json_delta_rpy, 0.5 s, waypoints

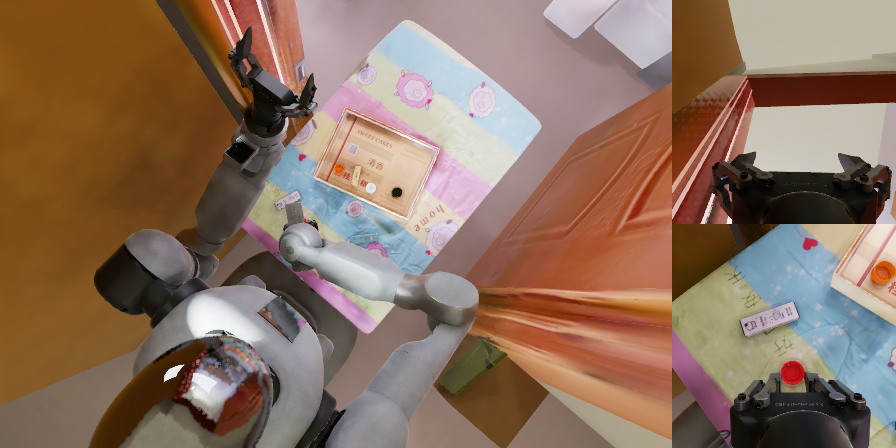R 246 147 16, 18 20 -96, 76 -64 0, 28. L 376 234 747, 30 -7 95, 8 -99 -10, 102. Camera 200 -11 1329, 8 6 -99, 65 -76 1

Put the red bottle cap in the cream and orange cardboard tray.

{"right": {"position": {"x": 0.2, "y": 0.3, "z": 42.4}, "rotation": {"roll": 0.1, "pitch": -0.1, "yaw": -0.1}, "grip": 0.00}, "left": {"position": {"x": -0.1, "y": -0.1, "z": 0.2}, "rotation": {"roll": 0.1, "pitch": 0.0, "yaw": 0.0}}}
